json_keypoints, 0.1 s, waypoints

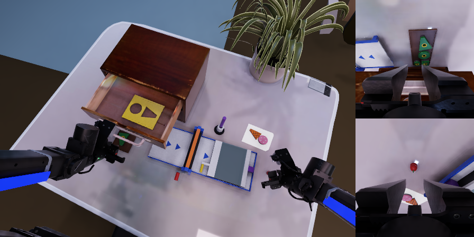R 422 -322 55, 34 19 -92, -50 87 -1, 32. L 315 266 132, 50 -4 -87, 9 100 0, 27. Camera 225 -25 803, 36 14 -92, 32 -95 -2
{"right": {"points": [381.2, -345.2, 165.5, 434.7, -344.7, 55.0, 408.9, -300.1, 54.7]}, "left": {"points": [255.8, 270.8, 236.1, 317.4, 289.1, 132.1, 313.2, 242.0, 132.0]}}

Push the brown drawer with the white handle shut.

{"right": {"points": [385.2, -346.4, 156.1, 440.9, -342.9, 46.7, 414.1, -298.1, 47.0]}, "left": {"points": [255.8, 271.5, 236.9, 317.1, 289.7, 132.5, 312.8, 241.9, 132.7]}}
